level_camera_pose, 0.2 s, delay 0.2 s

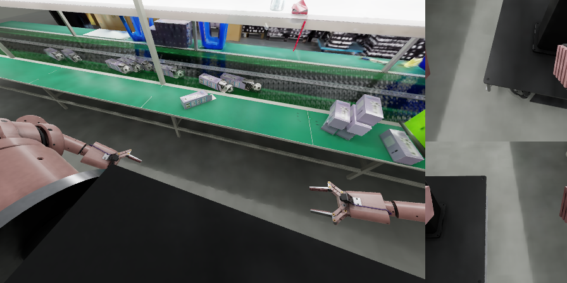R 377 569 149, -77 57 29, 35 0 94, 81. L -344 571 275, 72 69 -9, -13 0 -99, 81. Base. Head 19 53. Camera 681, 0 79 61, 100 1 0
R594642287423557529535500594081 L414643319572569491487500401081 B500500500 E500500

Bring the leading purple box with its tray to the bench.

B520506491 E499500
